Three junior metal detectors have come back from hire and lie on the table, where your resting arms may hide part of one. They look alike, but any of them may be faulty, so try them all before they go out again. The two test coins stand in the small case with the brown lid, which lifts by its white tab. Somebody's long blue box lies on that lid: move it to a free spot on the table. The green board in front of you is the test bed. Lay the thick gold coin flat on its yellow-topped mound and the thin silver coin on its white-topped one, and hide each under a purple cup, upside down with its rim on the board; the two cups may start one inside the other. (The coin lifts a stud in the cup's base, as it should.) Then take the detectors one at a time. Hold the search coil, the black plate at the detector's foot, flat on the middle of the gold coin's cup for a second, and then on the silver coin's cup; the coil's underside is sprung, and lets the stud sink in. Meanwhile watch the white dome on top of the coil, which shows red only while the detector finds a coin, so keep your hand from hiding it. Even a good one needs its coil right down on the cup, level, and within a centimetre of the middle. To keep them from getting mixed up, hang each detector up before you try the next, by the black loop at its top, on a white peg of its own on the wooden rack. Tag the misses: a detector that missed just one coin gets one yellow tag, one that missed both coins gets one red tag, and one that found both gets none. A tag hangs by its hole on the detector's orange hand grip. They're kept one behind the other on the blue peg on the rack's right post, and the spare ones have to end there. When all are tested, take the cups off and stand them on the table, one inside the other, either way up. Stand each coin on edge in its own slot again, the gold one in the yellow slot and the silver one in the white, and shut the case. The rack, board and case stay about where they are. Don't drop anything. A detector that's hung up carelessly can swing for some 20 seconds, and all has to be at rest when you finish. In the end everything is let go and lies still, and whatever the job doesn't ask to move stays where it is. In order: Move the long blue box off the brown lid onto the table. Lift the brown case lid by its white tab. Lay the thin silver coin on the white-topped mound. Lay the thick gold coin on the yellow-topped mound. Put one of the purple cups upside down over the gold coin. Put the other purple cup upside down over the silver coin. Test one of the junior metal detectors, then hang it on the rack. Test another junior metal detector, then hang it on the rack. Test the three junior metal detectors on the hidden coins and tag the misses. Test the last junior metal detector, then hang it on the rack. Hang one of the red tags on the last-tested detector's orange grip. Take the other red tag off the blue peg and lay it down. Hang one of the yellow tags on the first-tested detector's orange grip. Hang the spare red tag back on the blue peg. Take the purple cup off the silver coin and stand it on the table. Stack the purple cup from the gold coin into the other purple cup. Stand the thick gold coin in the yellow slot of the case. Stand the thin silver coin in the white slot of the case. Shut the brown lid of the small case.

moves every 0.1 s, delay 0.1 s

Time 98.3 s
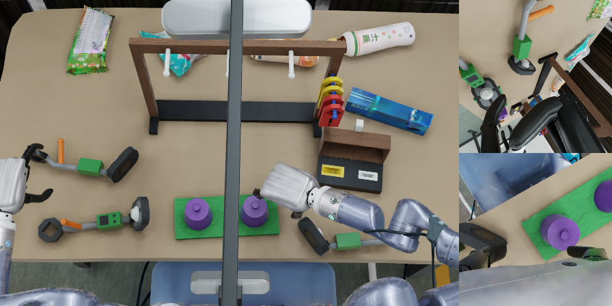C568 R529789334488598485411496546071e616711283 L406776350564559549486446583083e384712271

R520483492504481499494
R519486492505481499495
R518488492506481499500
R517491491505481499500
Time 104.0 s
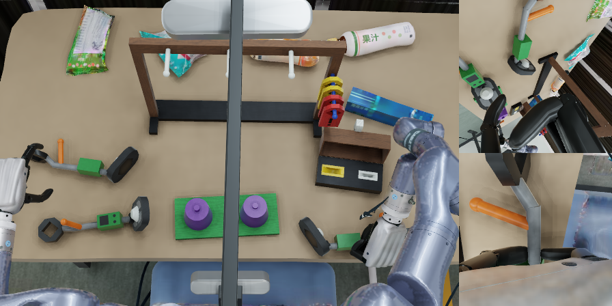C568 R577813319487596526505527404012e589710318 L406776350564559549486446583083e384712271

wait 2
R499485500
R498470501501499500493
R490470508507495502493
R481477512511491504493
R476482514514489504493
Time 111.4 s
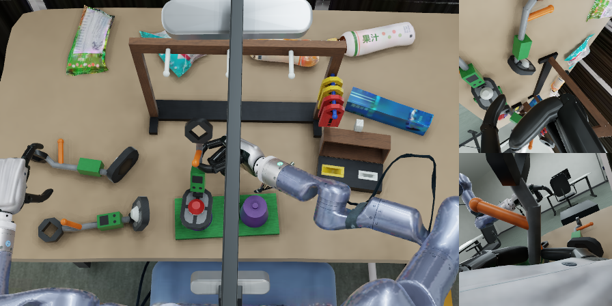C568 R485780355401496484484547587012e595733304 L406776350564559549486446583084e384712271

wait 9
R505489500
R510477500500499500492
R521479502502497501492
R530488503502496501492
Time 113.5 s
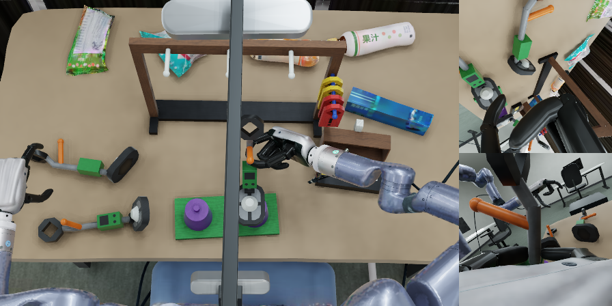C568 R512777356403498474476546585012e608710302 L406776350564559549486446583084e384712271

R507500501
R506500501
R501498500
R499499500
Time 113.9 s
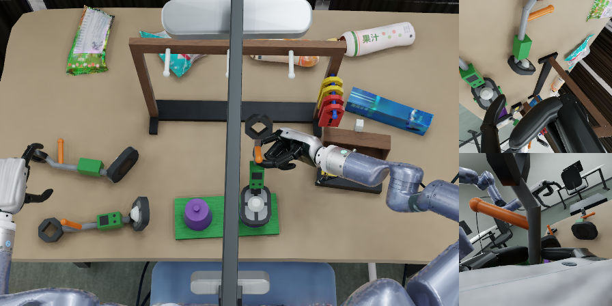C568 R516778356403496474475547585012e608709302 L406776350564559549486446583084e384712271

R498501500
R497503500
R497503500
R498502500
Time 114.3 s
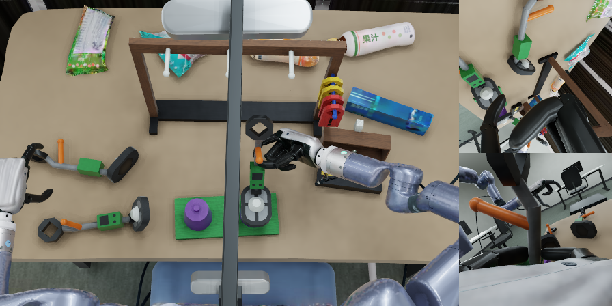C568 R516780356403496474475547585012e607711302 L406776350564559549486446583084e384712271

R499502499
R499502498
R499501498
R499501499
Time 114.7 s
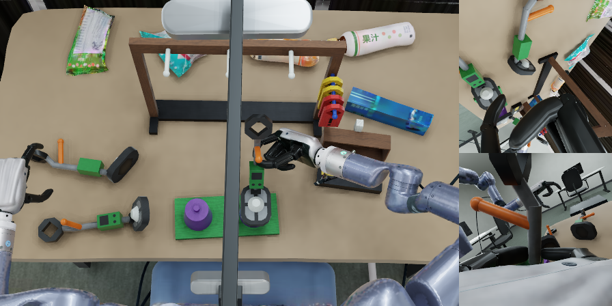C568 R516780356404495474475547585012e607711302 L406776350564559549486446583084e384712271

R499501499
R499501498
R499501498
R499501499
R499501499
R499501499
R499501499
R499501499
R499501499
R499501499
R499501499
R499501499
R499501499
R499501499
R497487500501499499492
R494473500502499499492
R478463508508501500492
R463462515512502500492
R460470517511502502492
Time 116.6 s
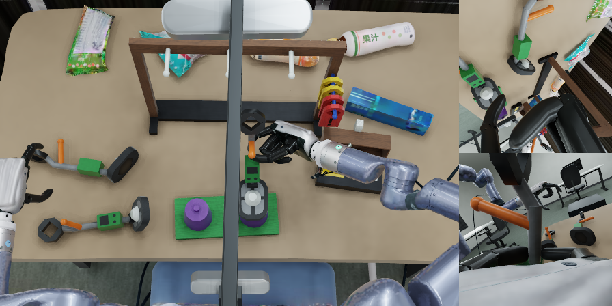C568 R511772358403500474477541588012e608710302 L406776350564559549486446583084e384712271

R466480518511502501492
R471486516509501501492
R470488518509500502492
R469493522510500502492
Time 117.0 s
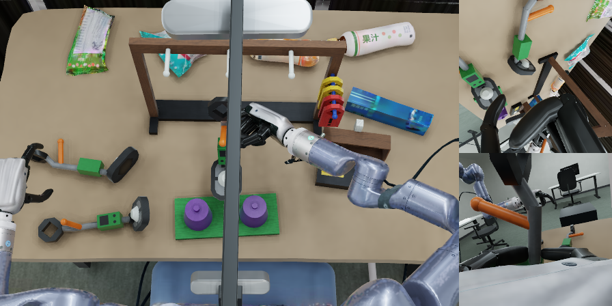C568 R498766365403504476479529593012e603721303 L406776350564559549486446583084e384712271

R469494521510500502492
R469494521510499502492
R469494522510499502492
R471493519509499503492e469526504
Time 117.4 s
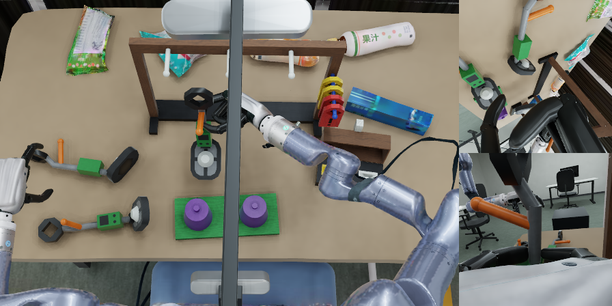C568 R486766373403507477478516596012e593732307 L406776350564559549486446583084e384712271

R480492511505500503492e479519500
R484491510502501505492
R485494512505500502492
R484493511505499502492
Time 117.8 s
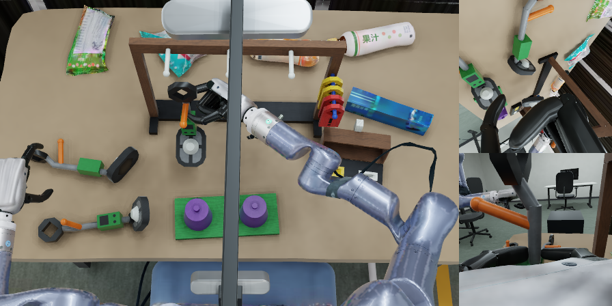C568 R479767379403508478478508597012e584739308 L406776350564559549486446583084e384712271

R486492508504499502492
R489493506504500502492e487508500
R491493505503500502492e489508498
R492492505501500503492
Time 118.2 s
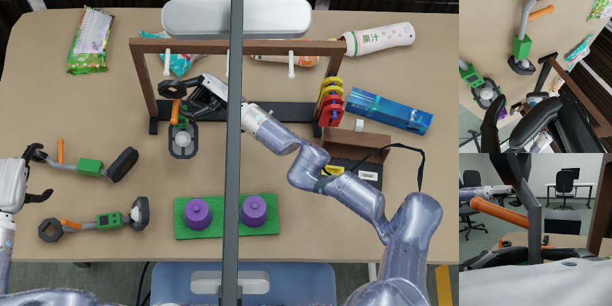C568 R475767382403510477478503597012e578741309 L406776350564559549486446583084e384712271

R493491506501500503492
R493492505502500502492
R493493504503500502492
R494493503
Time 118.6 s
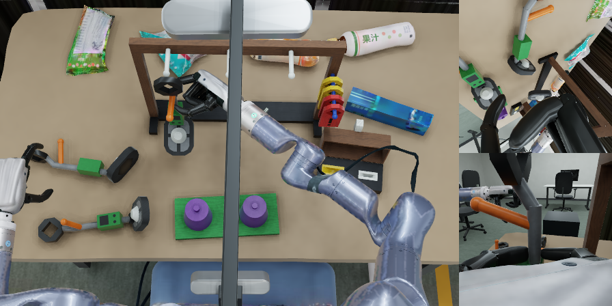C568 R472767383403509478478501598012e575742309 L406776350564559549486446583084e384712271

R497493502
R498492502
R499493501
R499492501
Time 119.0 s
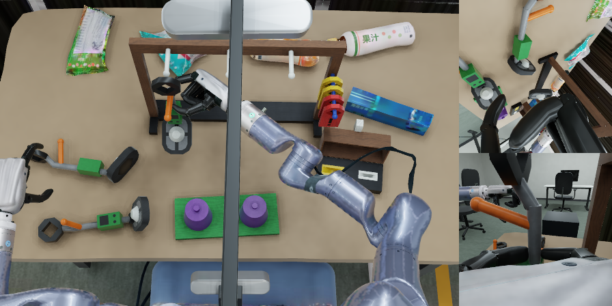C568 R472767384403509478478500598012e574743309 L406776350564559549486446583084e384712271

R499492501
R499493501
R499495501
R499497500
R499498500
